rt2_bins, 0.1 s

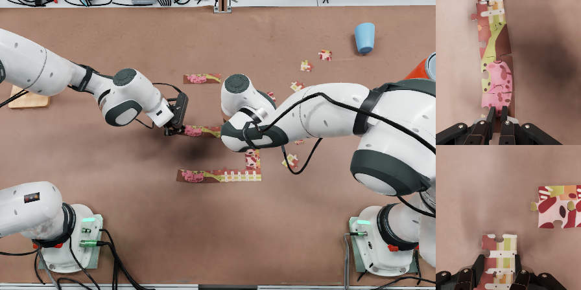R 353 -33 14, 0 -1 -100, -100 1 0, 44. L 368 167 16, -5 -36 -93, -98 18 -1, 12. Camera -87 6 1038, 35 2 -94, 1 -100 -2

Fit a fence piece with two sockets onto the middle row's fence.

0 128 128 128 128 128 128 161 128 128 128 128 128 128 220
